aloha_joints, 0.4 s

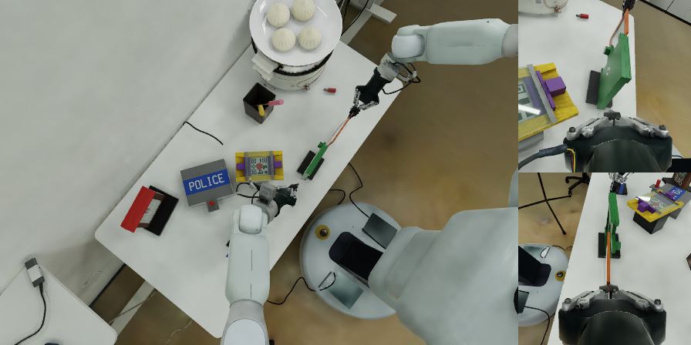R joints -145 -23 67 77 47 30 -50, 404 -329 111, 3 67 -74, 100 2 6, 5. L joints -26 -59 101 -83 -82 10 36, 409 -28 94, -18 -68 -71, -93 -11 35, 0. Camera 434 161 1176, 10 -13 -99, -80 -60 0
[-0.449, -1.038, 1.764, -1.450, -1.438, 0.170, 0.624, 0.00, -2.530, -0.408, 1.178, 1.338, 0.825, 0.524, -0.865, 0.05]

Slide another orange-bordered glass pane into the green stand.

[-0.449, -1.038, 1.764, -1.450, -1.438, 0.170, 0.624, 0.00, -2.585, -0.515, 1.199, 1.223, 0.918, 0.560, -0.962, 0.00]
